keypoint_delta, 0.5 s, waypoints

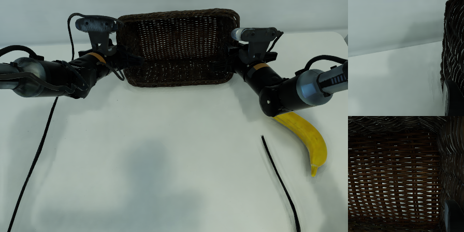R 132 421 452, -27 26 93, 96 8 26, 15. L -144 416 447, 27 47 84, 96 -10 -25, 16. Camera 512, -3 86 50, 100 4 0

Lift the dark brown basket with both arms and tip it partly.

R498506503516503503487501495 L499506503483505502513502493
